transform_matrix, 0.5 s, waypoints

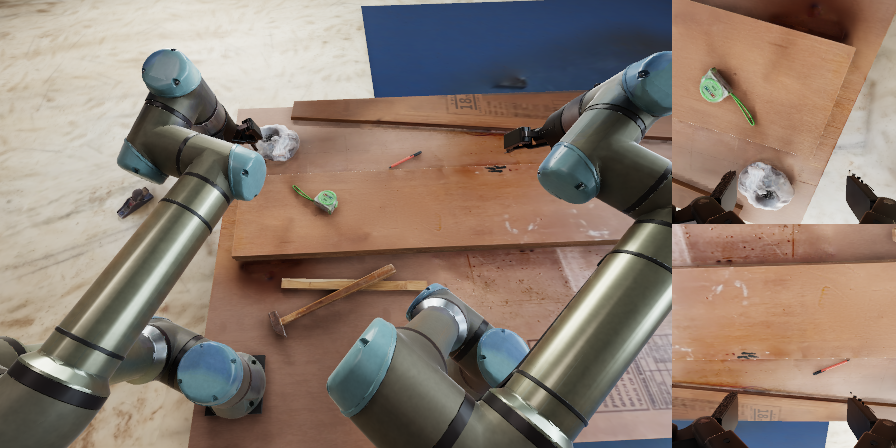R 374 -375 412, 49 -4 -87, 4 100 -2, 88. L 460 259 337, 34 -5 -94, -23 96 -14, 88. Camera -123 43 962, 52 -1 -86, -4 -100 -1
right matrix: -0.873 0.042 0.486 0.374 0.025 0.999 -0.040 -0.375 -0.487 -0.023 -0.873 0.412; gripper: 0.088
left matrix: -0.910 -0.234 0.343 0.460 -0.268 0.962 -0.054 0.259 -0.318 -0.141 -0.938 0.337; gripper: 0.088

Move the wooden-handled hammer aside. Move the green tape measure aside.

left matrix: -0.789 -0.603 0.117 0.522 -0.610 0.792 -0.038 0.120 -0.070 -0.102 -0.992 0.176
